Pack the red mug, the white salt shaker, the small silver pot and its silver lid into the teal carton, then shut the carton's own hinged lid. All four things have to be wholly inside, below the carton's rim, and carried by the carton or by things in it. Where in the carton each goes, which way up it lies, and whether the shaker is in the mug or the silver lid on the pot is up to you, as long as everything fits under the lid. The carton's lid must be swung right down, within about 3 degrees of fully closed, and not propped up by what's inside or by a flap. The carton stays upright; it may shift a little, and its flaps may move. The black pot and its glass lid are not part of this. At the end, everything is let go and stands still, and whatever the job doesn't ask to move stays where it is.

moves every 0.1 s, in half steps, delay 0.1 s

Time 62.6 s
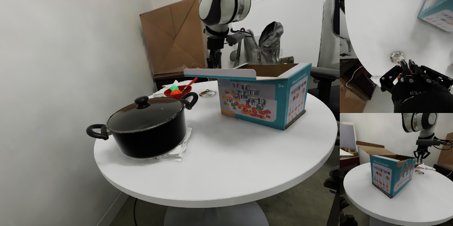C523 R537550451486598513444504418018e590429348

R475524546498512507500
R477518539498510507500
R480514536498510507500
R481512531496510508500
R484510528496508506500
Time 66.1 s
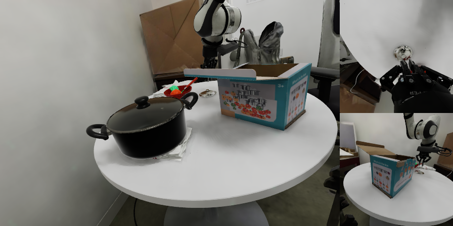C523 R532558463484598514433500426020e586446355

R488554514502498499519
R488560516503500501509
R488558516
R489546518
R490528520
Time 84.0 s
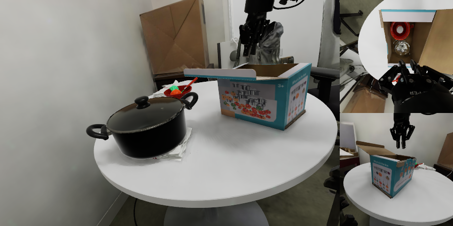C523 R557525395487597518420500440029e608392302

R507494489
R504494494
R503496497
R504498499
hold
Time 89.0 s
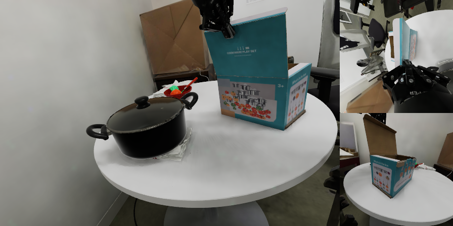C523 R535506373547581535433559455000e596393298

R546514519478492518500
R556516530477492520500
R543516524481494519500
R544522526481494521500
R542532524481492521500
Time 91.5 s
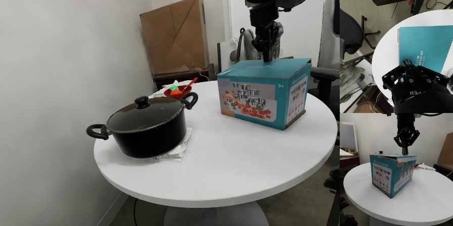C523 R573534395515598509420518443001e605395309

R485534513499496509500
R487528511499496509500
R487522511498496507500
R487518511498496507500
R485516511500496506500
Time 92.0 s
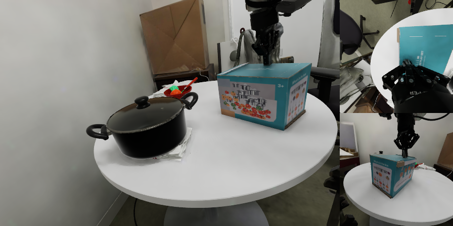C523 R573536395514599508420517443000e604395311

R487516511500496506500
R487516511500496506500
R485516511500496506500
R485516511500496506500
R485516511500496506500
R485516511500496506500
R485516511500496506500
R489516510498496507500
R492516507
R494516506
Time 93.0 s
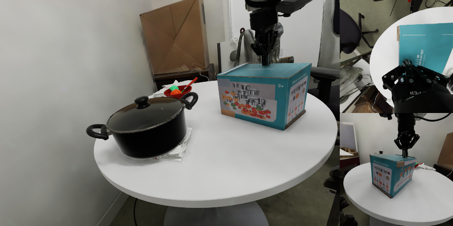C523 R572536396512599509420515442000e604395311

R493488504499498503540
R493460504499498503540
R492416502498498501540
R494374500500498500537
R496358495499500498528
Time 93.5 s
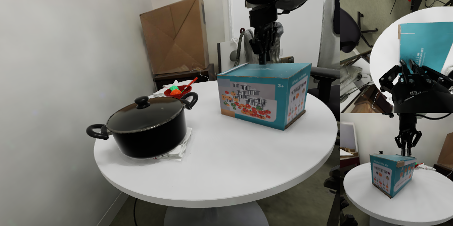C523 R571533398511599509420514441027e605395310

R496358489498500501519
R499400484498500501509
R498440482
R499474484
R497490484
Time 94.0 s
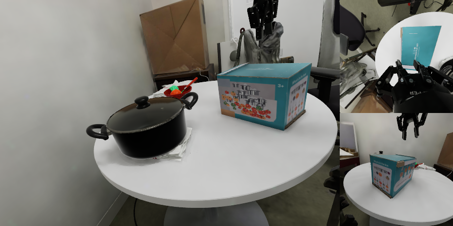C523 R571515399510599510420514442050e611391299

R497494484
R497494484
R497494484
R497494484
R496492487
R498492492
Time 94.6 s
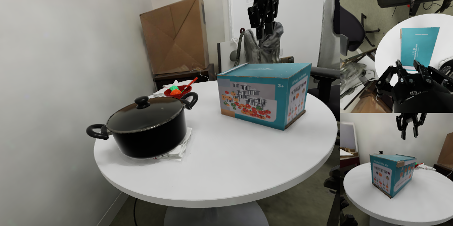C523 R571515398511599509420514442050e611391299

R499490496
R501492497
R501492497
R502492499
R502492499
R500492500
R500492500
R500492500
R502492499
R502492499
R500492500
R500494500
R500494500
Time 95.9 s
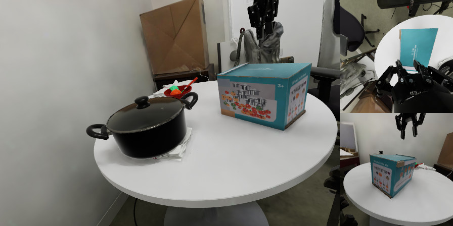C523 R571514397511599508420514441050e611391299

R500494500
R500494500
R500494500
R500496500
R500496500
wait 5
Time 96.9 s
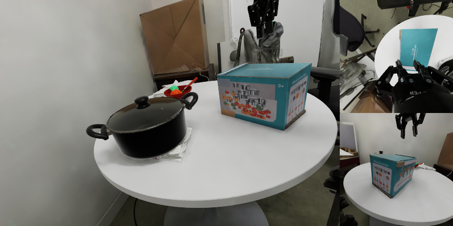C523 R571513397511599508420514441050e611391298

hold
hold
hold
hold
hold
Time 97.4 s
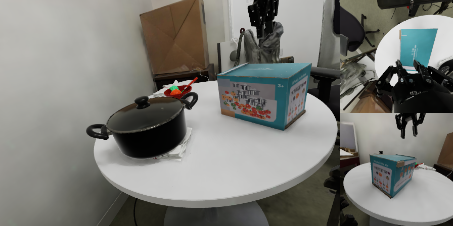C523 R571513397511599508420514441050e611391298

done
